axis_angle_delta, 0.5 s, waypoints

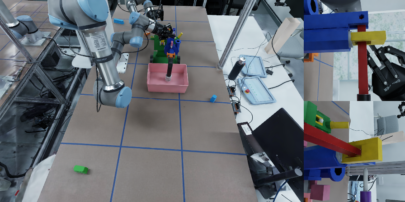R 513 -124 375, 83 25 -51, 53 -1 85, 13. L 387 -32 373, 25 -96 -10, -1 -11 99, 17. Camera 420 -1132 1012, -3 57 -82, 100 5 0

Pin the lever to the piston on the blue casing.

right position: 0.0 0.8 0.1; rotation: 0.96 -0.27 -0.04 0.2; gripper: 0.0
left rotation: 0.99 -0.11 0.05 0.1; gripper: 0.0
